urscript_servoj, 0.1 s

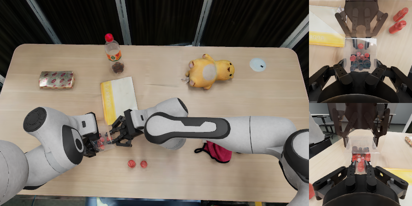R joints 134 -81 -119 -132 -15 159 -144, 382 134 32, -30 85 -44, 94 34 0, 26. L joints -11 0 0 -163 -43 165 55, 365 189 62, 7 -19 -98, -94 -33 0, 80. Camera 189 -66 904, 38 3 -93, 5 -100 -1
servoj([2.3301, -1.4216, -2.0769, -2.2975, -0.2600, 2.7732, -2.5148]) # right
rq_move(178) # right
servoj([-0.2000, 0.0009, -0.0070, -2.8379, -0.7419, 2.8791, 0.9577]) # left
rq_move(15) # left

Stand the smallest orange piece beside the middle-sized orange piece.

servoj([2.3332, -1.4347, -2.0758, -2.2885, -0.2567, 2.7672, -2.5162]) # right
rq_move(254) # right
rq_move(135) # left
